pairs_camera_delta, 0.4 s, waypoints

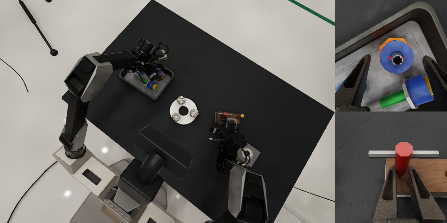R 264 29 808, 13 -76 63, 99 13 -4, 16. L -51 -203 851, 44 -1 90, 43 88 -20, 65. Camera 855, 0 -22 -98

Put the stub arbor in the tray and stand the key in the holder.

R: position x=-1 y=+6 z=-4 grip=+14 | L: position x=-33 y=+22 z=-40 grip=+15
